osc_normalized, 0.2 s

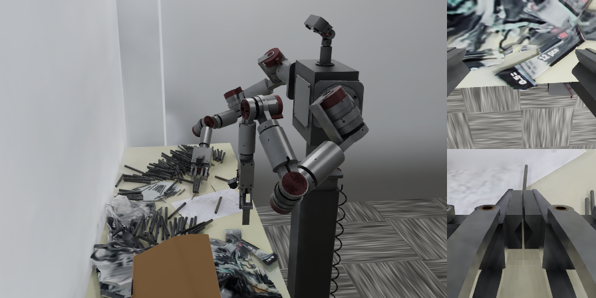R 443 -76 22, 21 76 -61, 96 -26 0, 1. L 319 451 166, 1 -4 -100, -4 -100 3, 82. Camera 516 1714 856, -10 -93 -34, -99 11 0

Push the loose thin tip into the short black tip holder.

[0.003, -0.008, -0.003, -0.012, -0.007, 0.087, 1.00, 0.000, 0.000, 0.000, 0.000, 0.000, 0.000, -0.98]
